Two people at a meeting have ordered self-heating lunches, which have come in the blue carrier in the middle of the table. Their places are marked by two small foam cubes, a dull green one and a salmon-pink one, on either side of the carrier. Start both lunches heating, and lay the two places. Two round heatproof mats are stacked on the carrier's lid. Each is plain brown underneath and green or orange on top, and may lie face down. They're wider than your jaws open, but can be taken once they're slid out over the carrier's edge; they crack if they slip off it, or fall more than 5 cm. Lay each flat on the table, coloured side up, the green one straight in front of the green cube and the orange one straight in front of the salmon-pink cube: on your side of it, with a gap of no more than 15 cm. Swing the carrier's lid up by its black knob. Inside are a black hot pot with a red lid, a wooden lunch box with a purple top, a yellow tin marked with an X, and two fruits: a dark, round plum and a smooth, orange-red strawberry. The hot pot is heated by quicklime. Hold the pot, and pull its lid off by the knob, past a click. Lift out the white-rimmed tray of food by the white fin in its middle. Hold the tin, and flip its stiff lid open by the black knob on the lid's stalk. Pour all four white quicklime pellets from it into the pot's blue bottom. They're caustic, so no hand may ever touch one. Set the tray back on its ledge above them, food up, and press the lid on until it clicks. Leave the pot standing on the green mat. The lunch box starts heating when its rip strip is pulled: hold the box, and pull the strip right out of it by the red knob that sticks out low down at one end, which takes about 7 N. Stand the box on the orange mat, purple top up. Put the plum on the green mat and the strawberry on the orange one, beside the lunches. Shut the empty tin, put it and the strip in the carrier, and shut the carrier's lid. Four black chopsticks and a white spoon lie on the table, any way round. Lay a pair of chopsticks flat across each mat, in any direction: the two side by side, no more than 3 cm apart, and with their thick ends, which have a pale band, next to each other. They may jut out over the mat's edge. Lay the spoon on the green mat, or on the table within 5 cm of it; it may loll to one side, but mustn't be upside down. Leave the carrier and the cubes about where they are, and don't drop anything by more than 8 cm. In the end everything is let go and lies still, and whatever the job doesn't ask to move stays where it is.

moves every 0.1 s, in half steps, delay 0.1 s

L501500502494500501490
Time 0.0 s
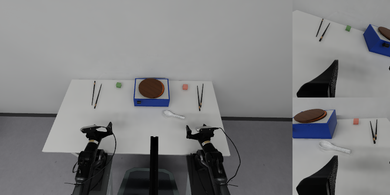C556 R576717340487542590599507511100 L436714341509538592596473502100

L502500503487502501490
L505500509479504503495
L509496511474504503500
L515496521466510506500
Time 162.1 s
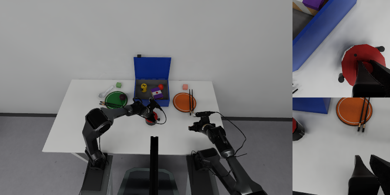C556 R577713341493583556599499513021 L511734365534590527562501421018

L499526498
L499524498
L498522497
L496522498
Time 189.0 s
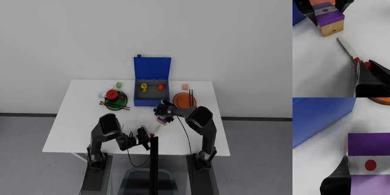C556 R534744368518594528585499447065 L512745332575555537544500410014

hold
hold
hold
hold
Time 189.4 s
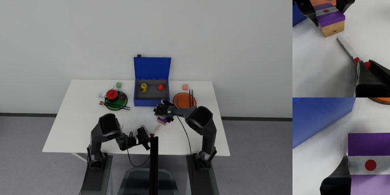C556 R534744368518594528585499447065 L512745332575555537544500410014

hold
R499470510 L500478500
R500440521 L500454500
R536432523502490499490 L497428506499496503490
R573438522503482501490 L494416513497494506490
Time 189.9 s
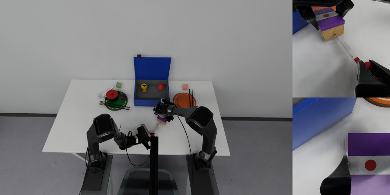C556 R534738369518594528585499448065 L512737333576553538544501410014

R615462526503474501490 L494420557493482509490
R635484528500468500490 L494430601489472509490
R626490556501462502490 L492442632486464508490
R611488583504458502490 L491448642484464509490
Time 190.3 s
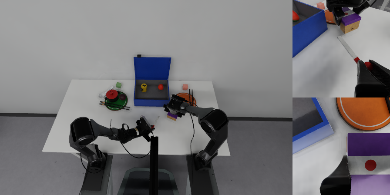C556 R556734373516595527591497459065 L512724346569557545556499417014

R590486602508456502490 L493454646484466509490
R574484610510456501490 L496458648483468507490
R554496605510460501490 L493476650483470507490
R543510593507466500490 L488488650483470507490
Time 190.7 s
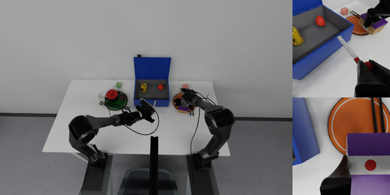C556 R570733388508595530598498480065 L512716371558561554571495429014

R523530563505478501490 L485506652482472506490
R509542539506488503490 L483516653481472504490
R501540522508494502490 L485524652483476503490
R499534514508498502490 L487524649483478503490
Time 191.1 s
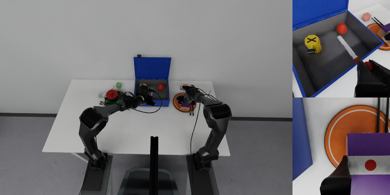C556 R572740394505595530599499489065 L510717396548567557581491442014

R502520511505498501490 L492548616486484504490
R503508512 L492572586488490503490
R503502512505498501490 L494584545492494502490
R503502512 L496580521495496503490
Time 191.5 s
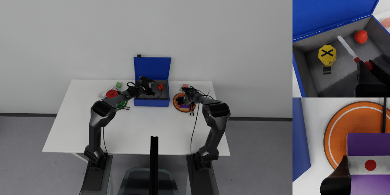C556 R572742394504595530599499489065 L509727412543571556585488449014

R504502511 L500556512
R503502510 L498542508
R502502508 L500526504
R500500504 L499516503
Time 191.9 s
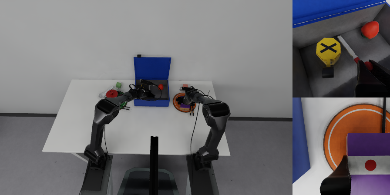C556 R573742395504595532599500490065 L509734413542571556586489450014

L499508503
L499506503
L499506503
L498506501
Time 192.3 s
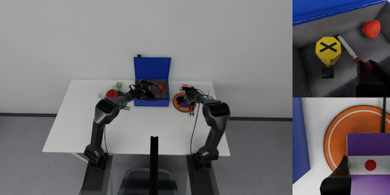C556 R573742395503595532599500490065 L509734413542571556586489450014

L498506501
hold
hold
hold
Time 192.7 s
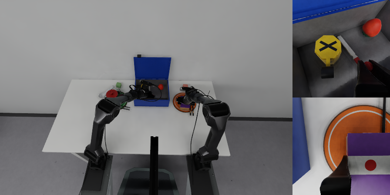C556 R573742395503595532599500490065 L509735413542572556586489450014

hold
hold
R500500500500502500514 L499498503501500502537
R500500500500500500513 L501498502501500502537
R500500500500502500510 L501498502500500500529
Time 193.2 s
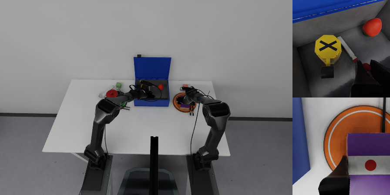C556 R572742396503594533600500490076 L508735413541572556586489450041

L501498502500500500509
R501502497
R501502497
hold
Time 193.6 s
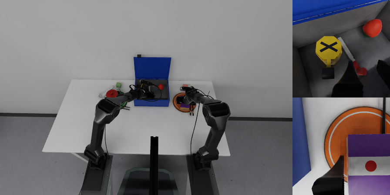C556 R572742396503594533599501489077 L509735414541571556586489450050

R500470493 L495468491
R500438488 L490434483
R488406495502492496500 L480398489503496501500
R474388506506484494500 L473378497508492502500
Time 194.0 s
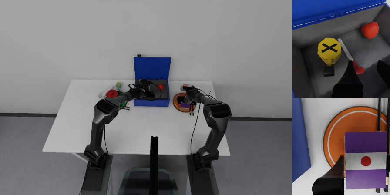C556 R574736394505595532599499489077 L508727412541571557586489451050

R439394531512468488500 L463370519516482504500
R409404551518454483500 L457364537523474507500
R388420570519446477500 L449358548531464505500
R384434579520442470500 L450356550537460504500
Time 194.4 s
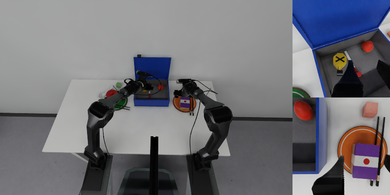C556 R561719402503591542599493508077 L501706418531565569592497461050

R380472580512444465500 L452356549542458501500
R379502578508446463500 L452356549547456498500
R389528567505452465500 L455368542547460493500
R401542560504458467500 L458378539546464492500
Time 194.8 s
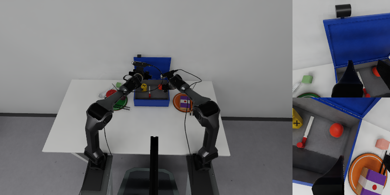C556 R541718416505587548590475536077 L494685427513546588599504483050

R422538548504468472500 L466402529539472491500
R438530541505476476500 L474420522533478492500
R465514523504486486500 L484456512520488495500
R484500512502492492500 L493482504511494498500
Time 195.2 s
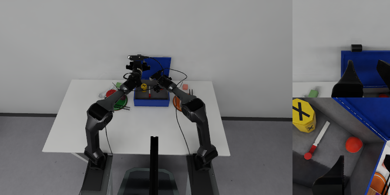C556 R530725423508586551580464548077 L490670432504527596600500496050

R495494503 L497496499
R498492501
R498494501 L498504497
R498494501 L498506497
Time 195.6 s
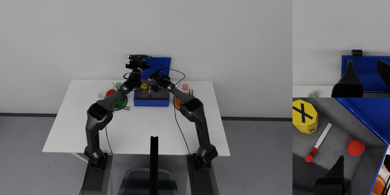C556 R530725423509586551579463548077 L490669432504525597600500496050

R498494501 L498506497
L499504498
hold
hold
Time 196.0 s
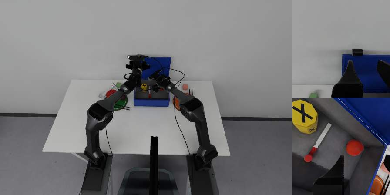C556 R530724423509585551579462549077 L490670432503525597600500497050

hold
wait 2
R502526515500500500481 L501506525
R503554528500500500481 L501512548
R503566537500500500490 L501514564
